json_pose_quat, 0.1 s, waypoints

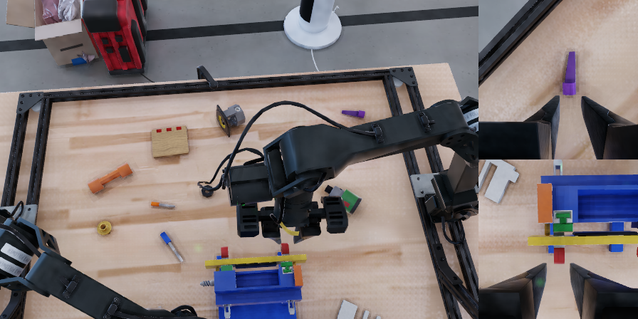R -76 -104 163, -26 2 -97, 3 100 1, 24. L -264 114 54, -18 18 -97, 70 71 0, 21. Camera -271 -10 904, 44 -3 -90, -8 -100 -1
{"right": {"position": [-0.076, -0.104, 0.163], "rotation": [0.130, -0.016, -0.991, -0.008], "gripper": 0.024}, "left": {"position": [-0.264, 0.114, 0.054], "rotation": [0.121, -0.377, -0.917, -0.049], "gripper": 0.021}}

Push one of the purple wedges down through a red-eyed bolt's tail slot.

{"right": {"position": [-0.075, -0.104, 0.164], "rotation": [0.131, -0.018, -0.991, -0.003]}, "left": {"position": [-0.264, 0.115, 0.054], "rotation": [0.120, -0.372, -0.919, -0.051], "gripper": 0.023}}
